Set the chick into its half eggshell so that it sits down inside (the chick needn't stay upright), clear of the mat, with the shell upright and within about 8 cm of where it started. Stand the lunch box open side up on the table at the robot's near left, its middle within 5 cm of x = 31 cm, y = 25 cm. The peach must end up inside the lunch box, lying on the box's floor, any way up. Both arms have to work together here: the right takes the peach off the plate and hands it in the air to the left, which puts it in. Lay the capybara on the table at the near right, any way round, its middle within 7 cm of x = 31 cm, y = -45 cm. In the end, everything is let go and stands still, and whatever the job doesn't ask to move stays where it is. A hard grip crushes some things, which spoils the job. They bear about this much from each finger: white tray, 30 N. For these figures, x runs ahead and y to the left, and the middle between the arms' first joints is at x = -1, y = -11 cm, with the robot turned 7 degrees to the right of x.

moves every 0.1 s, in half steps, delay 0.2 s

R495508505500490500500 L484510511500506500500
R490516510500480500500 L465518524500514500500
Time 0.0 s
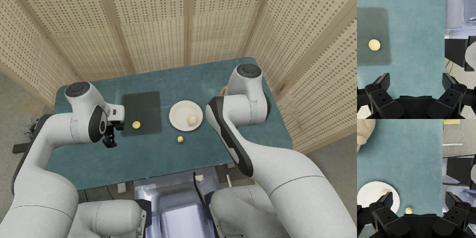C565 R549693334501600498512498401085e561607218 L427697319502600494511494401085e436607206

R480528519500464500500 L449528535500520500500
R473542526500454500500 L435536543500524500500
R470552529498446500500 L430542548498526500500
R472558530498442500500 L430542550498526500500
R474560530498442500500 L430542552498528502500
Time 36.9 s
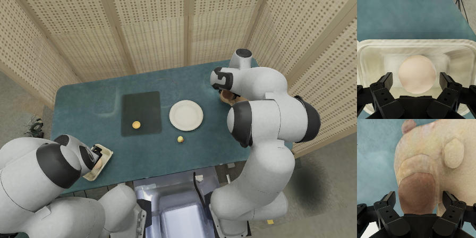C565 R567740398500600499590500456076e558614299 L383760304500600499454500411076e419603256

R498498500500500500460
R498496500500500500460
R500496500500502500460
R500498500500502500460
R500500498500502500460
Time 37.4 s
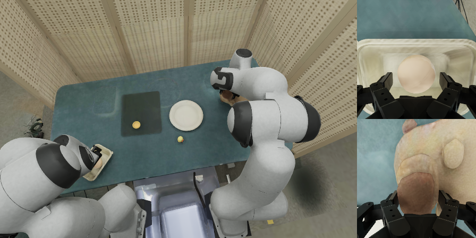C565 R566740398500600500590500456054e558614298 L382760303500600499454500411076e419603256

R501502496500502500460
R501502496500502500460
R500502498500500500460
hold
hold
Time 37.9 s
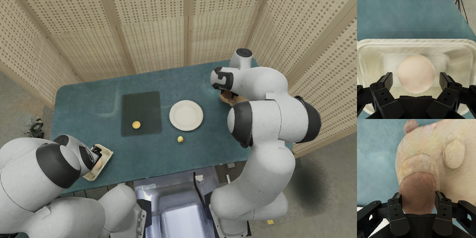C565 R566740398500600500590500456047e558614298 L382759303500600499454500411076e421602255

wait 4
L502468498
L502438498
L512412502
L521396508
L529402509
L554428514
L576458516
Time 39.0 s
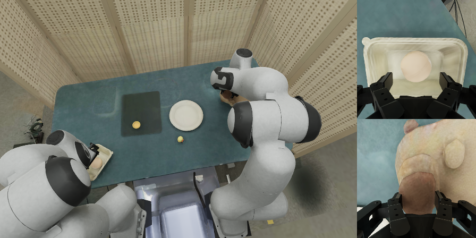C565 R566740398500600500590500456047e558614298 L382747304500600498454498411076e430600246

R500480498 L596484517
R500456498 L607500517
R499434496 L607506517
R499414494 L605508517
R492410478 L601506516
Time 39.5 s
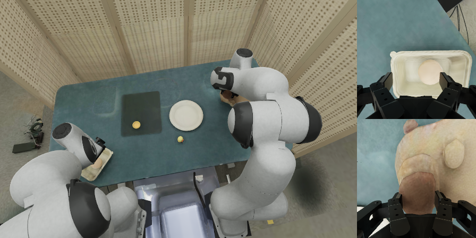C565 R566738398499600500590501456046e558613296 L396741309499600499453498412076e440600236

R487412461 L600506518
R480434442 L598506518
R475454426 L598506518
R472468418 L599506516502496498495
R473474416 L596506517502496498495
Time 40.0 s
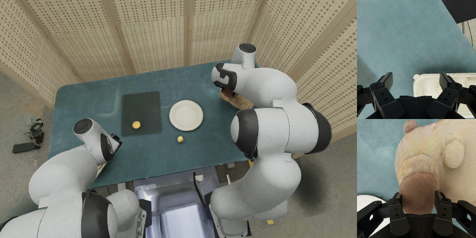C565 R564728392498600500590502456046e558608288 L413742314499600499452499412076e443600234

R472476420501502494490 L596506519
R473476424503502494490 L596504521
R475474426505502495490 L597504526
R475474426505502495490 L598506530
R475474426505502495490 L600508530
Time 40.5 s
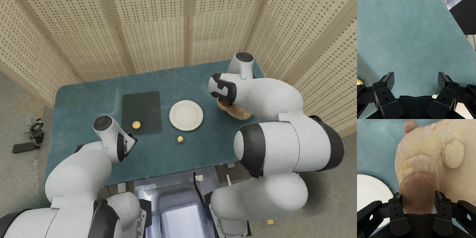C565 R558728376497600497590501456046e558603276 L430742317498600499453498412071e445601234

R474474428505502493490 L602512531501496494500
R474476428505502495490 L604514531499496494500
R474476430507500495490 L606516531499496492500
R474476430507500495490 L606516531499498492500
R474474430507502495490 L606516531499498494500
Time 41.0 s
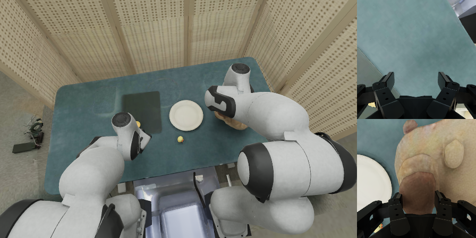C565 R553728362498600497590500456046e557601264 L445742322497600500453499412071e446601236

R472474430507502495490 L606516531499498494495
R472474432507502495490 L606516531499498494495
R473476436507500495490 L606518531499498494500
R474476440507500497490 L604518533499498494500
R482476462507502497490 L606518533499498494500
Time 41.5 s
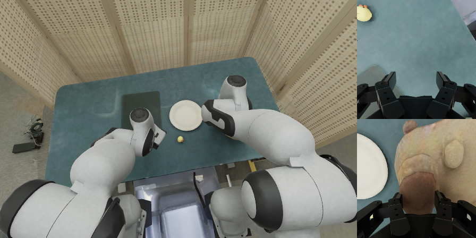C565 R548727347499600497590500456046e557600251 L462742326498600500453499412066e446601243

R489476482507502497490 L606518533499498494500
R494476499507502497490 L606518533499498494500
R496478509 L606518533497498491500
R496480513 L581518525497498491500
R496480513 L575518522496498491500
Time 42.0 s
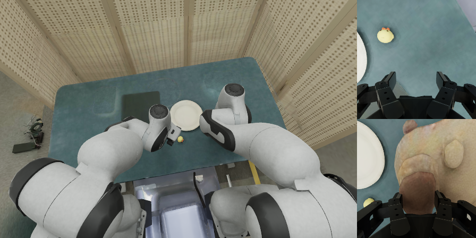C565 R546727341499600498590500456046e558600243 L478743331496600501453500412066e444602252

R496482513 L568516518496498491500
R498484512 L569514514495498493500
R498490510 L563512509495498493500
R501494506 L558512506495500493500
L550512503495500495500
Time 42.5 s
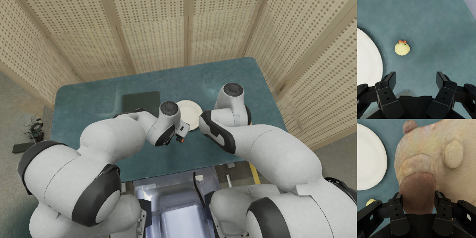C565 R545724342500600501590500456046e558600241 L488743335498600502454501411066e442603261

L544512504495500495500
R502502498 L540512503495500495500
R502504498 L540512503495500495500
R500504498 L538512503495498495500
L536512502494498497500
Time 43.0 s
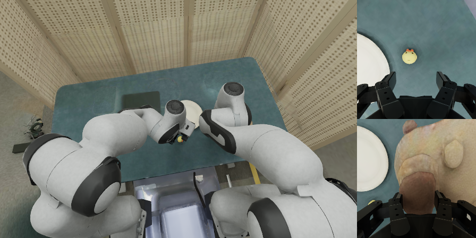C565 R546724343500600501589500455046e558600241 L493744337499600502453501412066e441604265

L528510501494500497500
L524510500494500497500
L518510499497500495500
L517510497
L517510497
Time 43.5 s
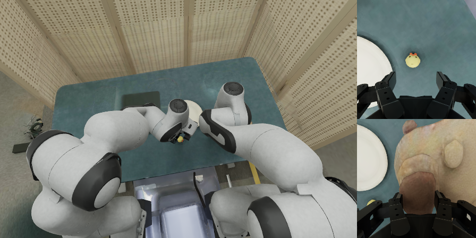C565 R545725342501600500589499455046e558600242 L495744337499600501454501411066e441605267

L517510497
L517510497
L514508501
L510504502
L506502503
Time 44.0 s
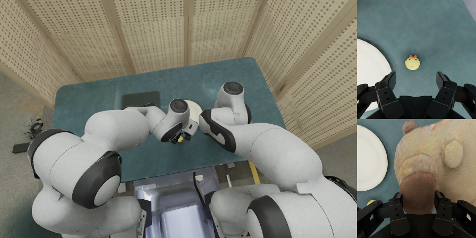C565 R545725342501600500589499455045e558600242 L497745337500600500454500411066e441606269

hold
hold
hold
hold
hold
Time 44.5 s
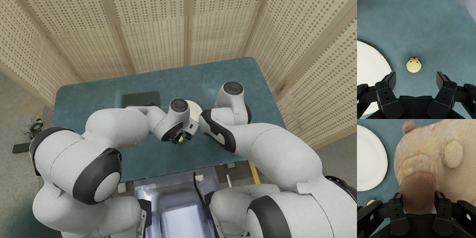C565 R545725342501600500589499455045e558600242 L498745337501600500454500411066e441606270

hold
hold
R500516498 L498520502
R500534500 L499542504
R500548500 L501558504
R500558502 L506568501
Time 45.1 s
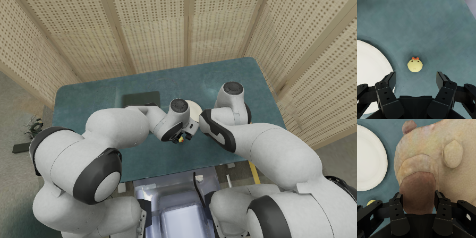C565 R545725342501600499589499455045e558600243 L497746338500600501454501411066e441607272

R500558502 L508566501
R500554500 L509560504
R502546502 L511548508
R502538502 L510538510
R502530502 L508528510
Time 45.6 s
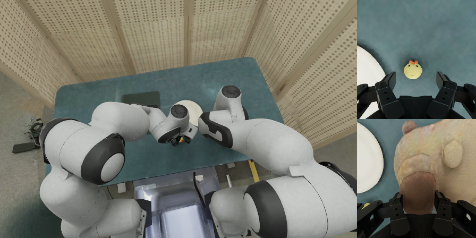C565 R545733342501600498589498455045e557600250 L497757337500600501453500411066e440611280

R502526502 L506520509
R502518500 L506512509
R502514500 L506506509
R502510500504500501540 L506502509
R502510500506500501540 L504500509
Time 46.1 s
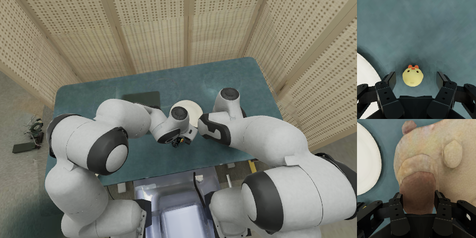C565 R545736342501600498589498455045e557600254 L497761337500600500454500411066e441614284

R502508500506500501540 L504500509
R502508500504500501531 L503500507
R501510496502500500522 L501502504
R501508496502500500513
R501506496
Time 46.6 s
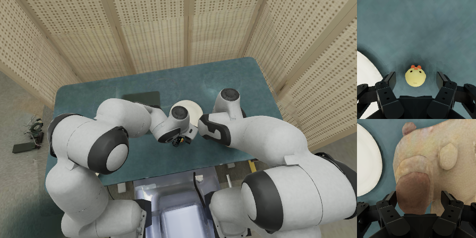C565 R545737343500600499589499455081e557600254 L498761338501600500454501411066e441614285

hold
hold
hold
hold
hold
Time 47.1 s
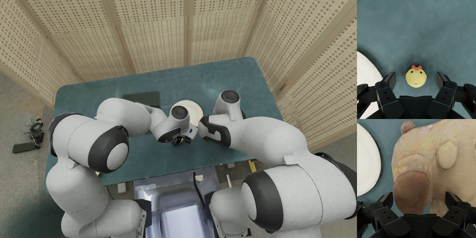C565 R546738342500600500589500455085e557600254 L498762338501600500454500411066e441614285

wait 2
L498498500500500502460
L498498500500500502460
L498498500500500502460
L498498500500500502460
L498498500500500502460
L498498500500500502465
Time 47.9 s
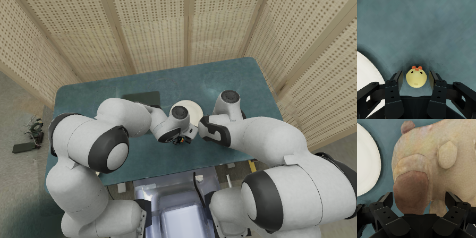C565 R546738342500600500589500455085e557600254 L498761338501600500454501411035e441614285

L496498499500500502474
L496498499500498500475
L496500499500498500475
L496500499500500500475
hold
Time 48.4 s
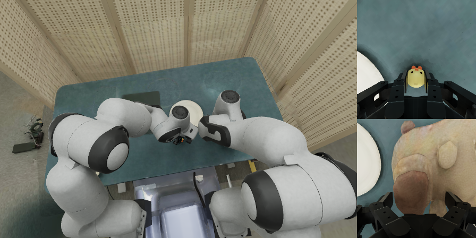C565 R546738342500600500589500455085e557600254 L498761338501600500454500411025e441614285

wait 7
R500470500
R500440500
R502394498 L498470500
R503360496 L498442500
R513358496 L487432502
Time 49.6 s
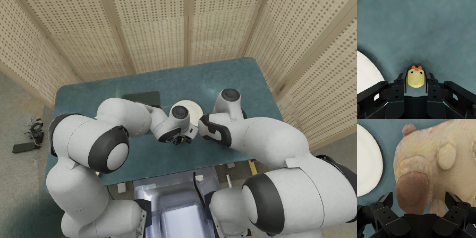C565 R546733343500600500589500455085e558600249 L498761339500600500454500411025e441614284

R523370494 L477432502
R532388494 L467442500
R528428491 L477462494
R531442496 L466478498
R535448496 L457488502
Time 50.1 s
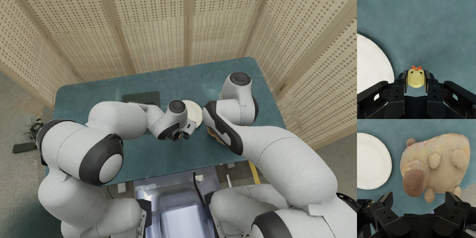C565 R548709345499600502589501455085e560602234 L493751341500600501454501411025e439609278

R529462497 L444494508
R521474496 L437496513
R511488494 L434496515
R508496491 L436494517
R506500491 L436494517
